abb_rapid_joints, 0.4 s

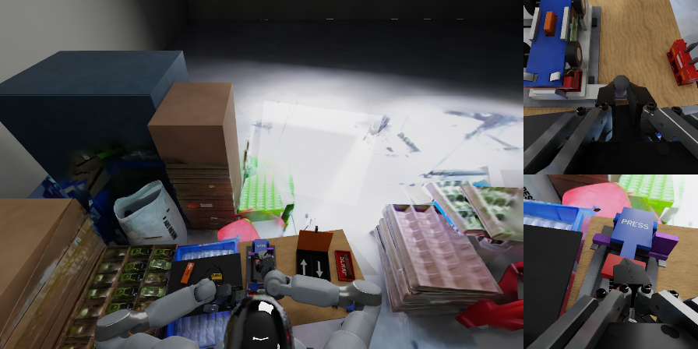R joints -10 56 -54 114 95 -19 67, 493 6 240, 68 20 -71, 29 -96 0, 0. L joints 25 -31 49 -107 -23 16 32, 313 72 105, 3 -63 -77, -100 -4 -1, 16. Camera -68 -8 1436, 71 1 -71, 1 -100 0
T_ROB_R: MoveAbsJ [-9.8,55.5,-53.5,114.3,94.6,-18.8,67.5], vmax, fine, tool0;
T_ROB_R: g_MoveTo 0.0;
T_ROB_L: MoveAbsJ [24.6,-31.0,48.7,-106.7,-23.5,16.1,32.5], vmax, fine, tool0;
T_ROB_L: g_MoveTo 16.2;

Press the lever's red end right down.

T_ROB_L: MoveAbsJ [24.7,-30.9,48.7,-106.8,-23.1,15.9,32.7], vmax, fine, tool0;
T_ROB_L: g_MoveTo 39.7;
